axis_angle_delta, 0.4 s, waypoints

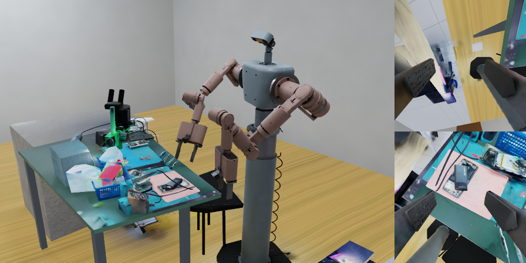R 489 56 131, 43 37 -83, 65 -76 0, 82. L 422 417 119, 0 -1 -100, 0 -100 1, 82. Camera 982 1617 873, -32 -88 -34, -94 34 0

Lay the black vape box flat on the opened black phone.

done
